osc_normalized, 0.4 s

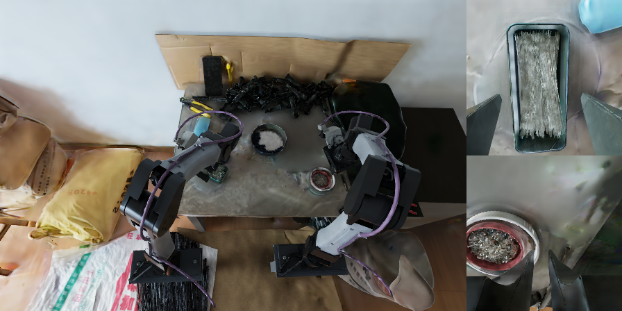R 289 -363 35, 21 3 -98, 34 -94 4, 15. L 325 107 53, 35 46 -82, 86 -50 9, 87. Camera -45 19 857, 45 -1 -89, -4 -100 0

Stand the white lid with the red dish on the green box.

[-0.031, 0.015, -0.096, 0.033, 0.078, -0.001, 0.65, -0.025, 0.015, -0.099, 0.037, 0.065, 0.000, -1.00]
